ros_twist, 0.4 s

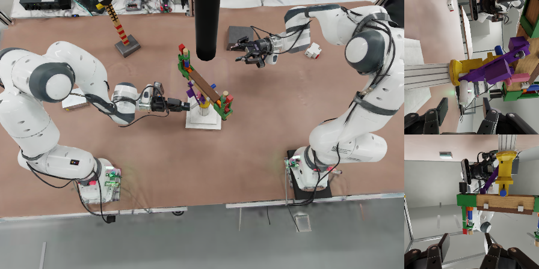R 459 -172 294, -30 94 15, -95 -30 -3, 54. L 268 56 165, -14 -99 -6, -11 -5 99, 54. Camera -177 11 1164, 29 -1 -96, -6 -100 0

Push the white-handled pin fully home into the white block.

right_twist: {linear: {x: 0.000, y: 0.000, z: 0.000}, angular: {x: 0.00, y: 0.00, z: 0.00}}
right_gripper: {position: 0.054}
left_twist: {linear: {x: -0.005, y: -0.031, z: -0.003}, angular: {x: 0.00, y: 0.00, z: 0.00}}
left_gripper: {position: 0.054}
